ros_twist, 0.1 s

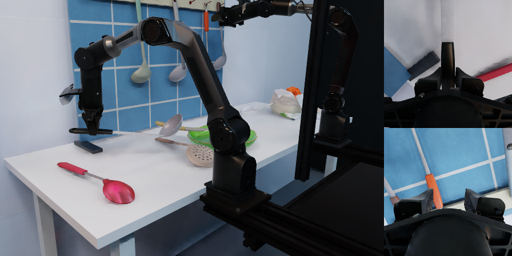R 467 -206 439, 98 6 -21, 1 95 30, 46. L 448 390 96, 16 -6 -99, -77 61 -16, 23. Camera -402 839 358, 67 -69 -27, -72 -70 1

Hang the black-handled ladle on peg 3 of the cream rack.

right_twist: {linear: {x: -0.039, y: 0.048, z: -0.004}, angular: {x: 0.38, y: 0.22, z: 0.06}}
right_gripper: {position: 0.046}
left_twist: {linear: {x: -0.024, y: -0.101, z: 0.094}, angular: {x: -0.34, y: -0.22, z: 0.04}}
left_gripper: {position: 0.001}
